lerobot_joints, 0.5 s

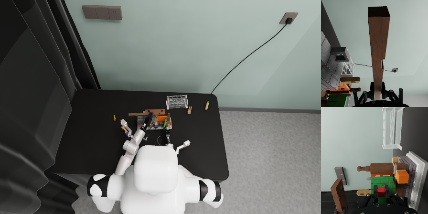R joints 2 23 -52 -99 112 -46 12, 460 -69 104, 99 10 0, 0 0 -100, 14. L joints 7 7 21 -115 -91 3 14, 486 39 221, 91 -42 1, -1 -1 100, 14. Camera -137 -11 1309, 53 0 -85, 3 -100 3
{"right_j1.pos": 1.9, "right_j2.pos": 22.6, "right_j3.pos": -52.4, "right_j4.pos": -98.8, "right_j5.pos": 112.3, "right_j6.pos": -45.9, "right_j7.pos": 12.2, "right_grip.pos": 20, "left_j1.pos": 7.4, "left_j2.pos": 7.0, "left_j3.pos": 20.9, "left_j4.pos": -114.8, "left_j5.pos": -91.2, "left_j6.pos": 2.7, "left_j7.pos": 14.0, "left_grip.pos": 19}

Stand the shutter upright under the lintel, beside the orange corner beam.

{"right_j1.pos": 1.9, "right_j2.pos": 22.6, "right_j3.pos": -52.4, "right_j4.pos": -98.8, "right_j5.pos": 112.2, "right_j6.pos": -45.9, "right_j7.pos": 12.1, "right_grip.pos": 17, "left_j1.pos": 2.4, "left_j2.pos": 5.1, "left_j3.pos": 27.7, "left_j4.pos": -107.0, "left_j5.pos": -89.3, "left_j6.pos": -2.9, "left_j7.pos": 11.4, "left_grip.pos": 0}
